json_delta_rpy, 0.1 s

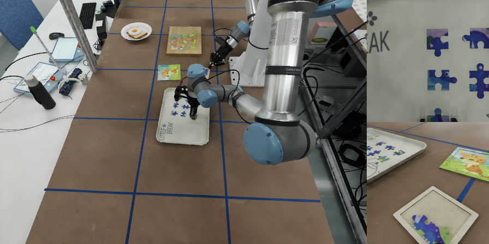R 247 -23 18, 64 42 -64, 55 -84 0, 0. L 350 369 19, 0 0 -100, -19 -98 0, 37. Camera 375 1115 984, 3 -59 -81, -100 -3 -1

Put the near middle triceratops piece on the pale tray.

{"left": {"position": {"x": -0.7, "y": -1.7, "z": 6.3}, "rotation": {"roll": 0.1, "pitch": 0.0, "yaw": 0.7}}}
